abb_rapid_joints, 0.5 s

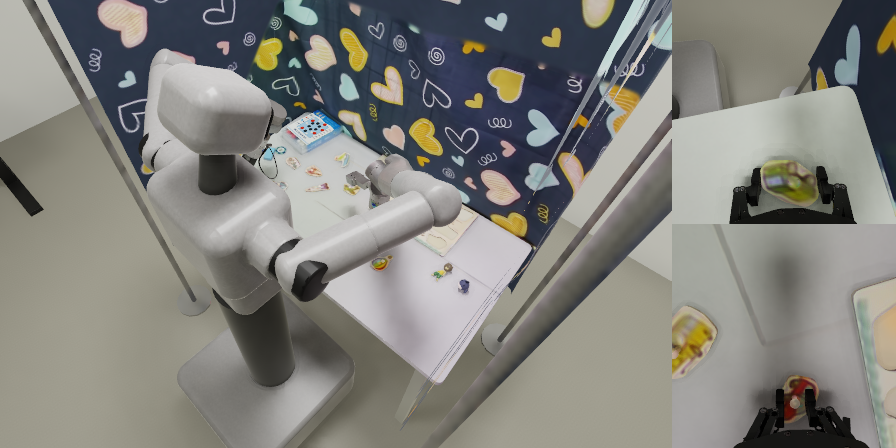R joints 94 18 -127 -84 75 51 20, 409 -89 17, -1 2 -100, 97 -24 -1, 21. L joints -98 55 138 -93 12 -65 -66, 234 381 20, -50 20 -84, 17 98 13, 57. Camera -247 -557 1118, 43 42 -80, 70 -72 0
T_ROB_R: MoveAbsJ [93.8,18.3,-126.5,-83.6,75.2,51.0,19.7], vmax, fine, tool0;
T_ROB_R: g_MoveTo 21.1;
T_ROB_L: MoveAbsJ [-97.8,55.0,138.3,-92.5,11.6,-64.7,-66.1], vmax, fine, tool0;
T_ROB_L: g_MoveTo 57.3;

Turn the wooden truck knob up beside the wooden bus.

T_ROB_R: MoveAbsJ [94.8,19.4,-126.7,-81.3,76.9,49.8,25.4], vmax, fine, tool0;
T_ROB_R: g_MoveTo 22.3;
T_ROB_L: MoveAbsJ [-100.3,53.2,139.8,-92.4,7.4,-66.0,-67.6], vmax, fine, tool0;
T_ROB_L: g_MoveTo 16.7;
